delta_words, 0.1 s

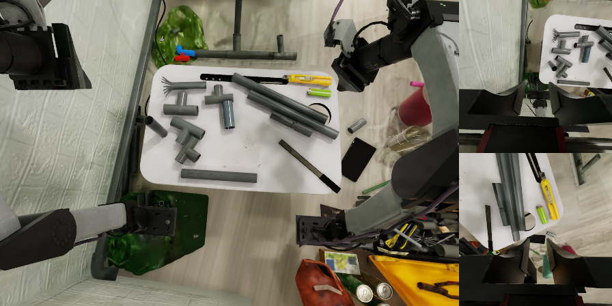R 282 574 321, -38 90 22, 48 -1 88, 39. L -319 409 235, 2 88 47, 100 -1 -2, 54. Camera 712, -3 98 22, 100 3 0

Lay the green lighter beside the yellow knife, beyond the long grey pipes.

R up 1 tipaway 0 open 1 L right 0 open 1
